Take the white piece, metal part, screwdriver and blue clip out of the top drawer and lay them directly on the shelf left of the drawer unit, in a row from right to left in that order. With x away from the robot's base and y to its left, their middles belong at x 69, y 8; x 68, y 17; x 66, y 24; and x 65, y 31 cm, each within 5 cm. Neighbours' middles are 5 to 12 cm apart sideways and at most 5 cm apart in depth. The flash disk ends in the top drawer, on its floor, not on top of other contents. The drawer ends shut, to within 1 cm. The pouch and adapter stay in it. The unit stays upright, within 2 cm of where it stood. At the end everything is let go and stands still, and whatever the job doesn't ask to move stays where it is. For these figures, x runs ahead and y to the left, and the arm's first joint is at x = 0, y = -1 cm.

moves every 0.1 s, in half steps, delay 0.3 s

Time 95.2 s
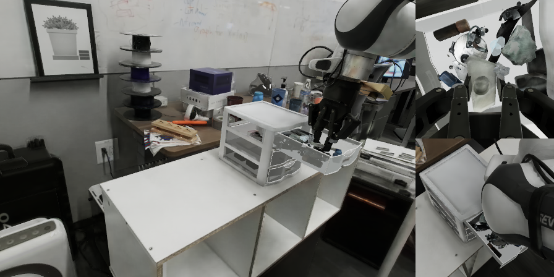C524 R579564398488599494462501592036e626440306

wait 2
R498484498
R493468497
R493440495
R492418492
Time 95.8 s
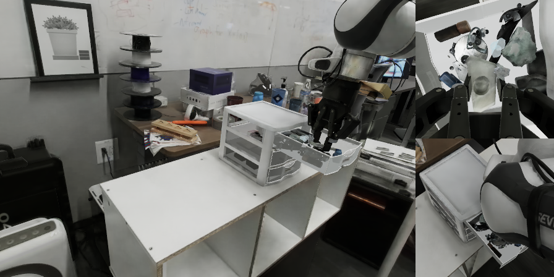C524 R579564397488599494461501592036e626440306

R491396488
R490386484
R478400484500512500490
R468422487500522500490
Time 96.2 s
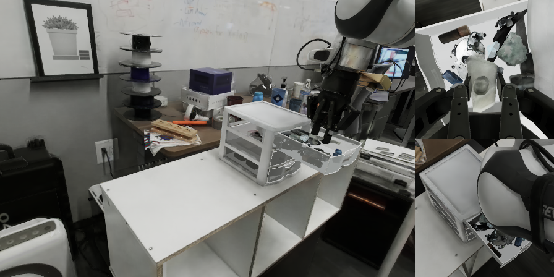C524 R577557398488599493461502592036e628439305

R453452490502534500490
R443478492502544498490
R436492496501550496490
R433498501501552496490
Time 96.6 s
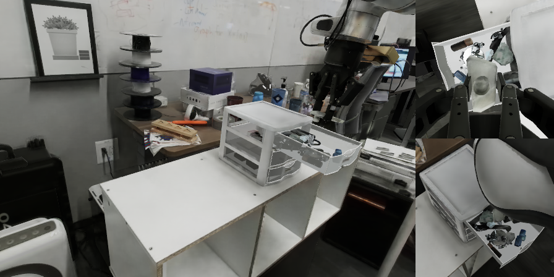C524 R574543397486599494466501594036e632437301

R428502510503554497490
R426504517505554497490
R424506519506554499490
R422504520506554499490
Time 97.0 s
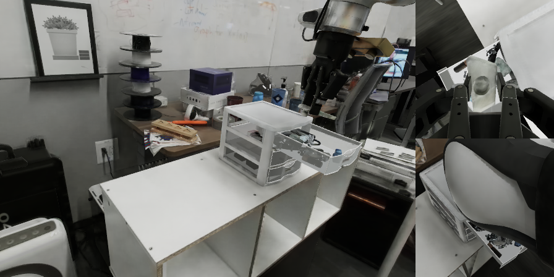C524 R564540395486599495489504599036e630437300

R422504520506556499490
R420504520506556499490
R420504520506556499490
R423506522506554499490
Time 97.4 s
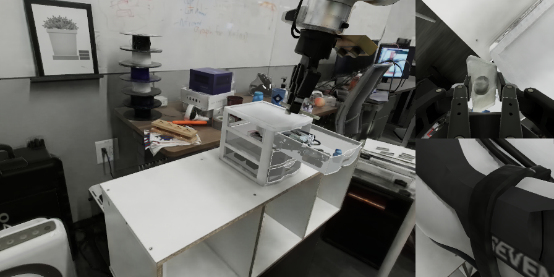C524 R554540396487599498515504599036e625438301

R425510521506554499490
R429514522508554498490
R433520521508556498490
R439524522508556498490
